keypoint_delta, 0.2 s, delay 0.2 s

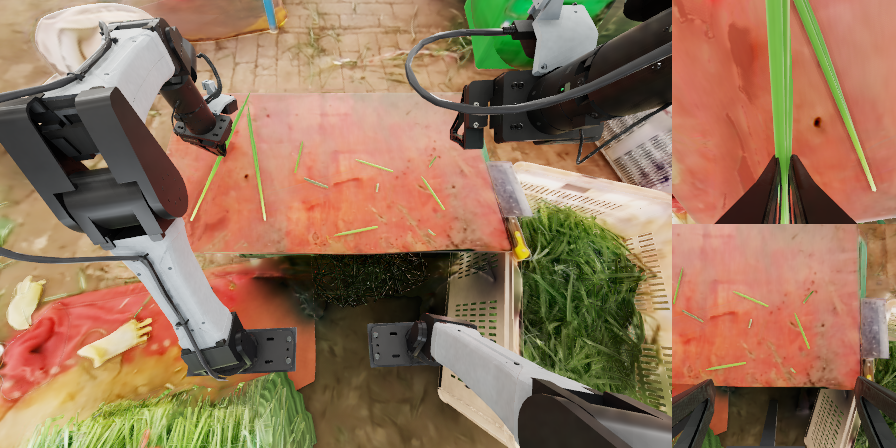R 214 249 236, -2 88 48, 100 -2 7, 98. L -267 476 374, 0 100 3, 97 1 -22, 9. Camera 562, 2 93 37, 100 -2 0

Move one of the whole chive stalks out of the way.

R500500500 L422546530496500502504501483
